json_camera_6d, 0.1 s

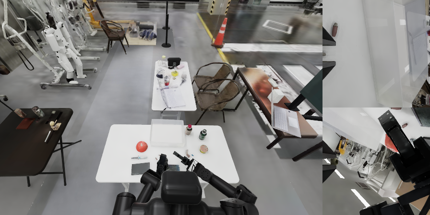R 116 378 1156, -78 -46 41, -26 -36 -90, 10. L 27 456 1241, 20 -20 96, 97 20 -16, 25. Camera 1263, 2 -68 -74
{"right": {"position": [0.116, 0.378, 1.156], "rotation": [-0.563, 0.811, -0.158, -0.262, -0.357, -0.897], "gripper": 0.010}, "left": {"position": [0.027, 0.456, 1.241], "rotation": [0.155, -0.959, -0.235, 0.968, 0.196, -0.159], "gripper": 0.025}}

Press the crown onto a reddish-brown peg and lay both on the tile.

{"right": {"position": [0.116, 0.378, 1.156], "rotation": [-0.563, 0.811, -0.158, -0.263, -0.357, -0.896], "gripper": 0.000}, "left": {"position": [0.028, 0.466, 1.251], "rotation": [0.171, -0.956, -0.237, 0.963, 0.214, -0.166], "gripper": 0.024}}
